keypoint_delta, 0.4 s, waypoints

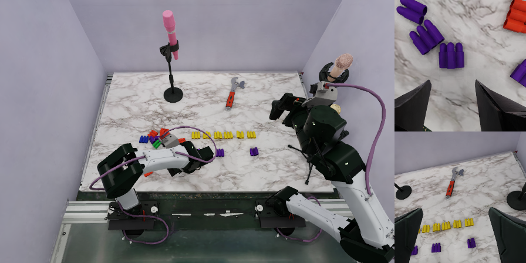R 291 544 420, 3 15 99, 98 18 -6, 87. L -94 890 359, -44 74 50, 78 4 62, 55. Camera 947, 0 86 51, 100 0 0

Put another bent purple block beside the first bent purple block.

R500500500500500500500500500 L493496499501490513495495505
